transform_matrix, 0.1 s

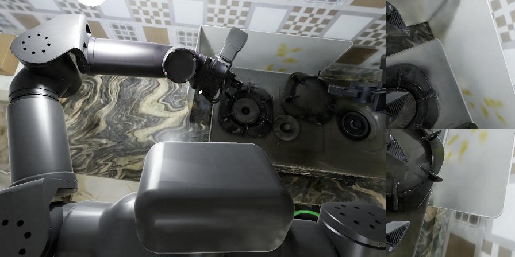R 519 -527 236, 61 15 -78, 23 -97 0, 86. L 473 -76 305, 49 -25 -84, -46 -89 0, 86. Camera 86 10 959, 28 2 -96, 9 -100 0
right matrix: 0.762 0.231 0.605 0.519 0.180 -0.973 0.145 -0.527 0.622 -0.002 -0.783 0.236; gripper: 0.086
left matrix: 0.741 -0.458 0.490 0.473 -0.385 -0.889 -0.249 -0.076 0.550 -0.004 -0.835 0.305; gripper: 0.086

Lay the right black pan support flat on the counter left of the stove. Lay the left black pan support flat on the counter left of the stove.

right matrix: 0.764 0.230 0.603 0.518 0.180 -0.973 0.143 -0.526 0.619 -0.001 -0.785 0.233
left matrix: 0.740 -0.472 0.480 0.471 -0.396 -0.882 -0.257 -0.082 0.544 0.000 -0.839 0.296
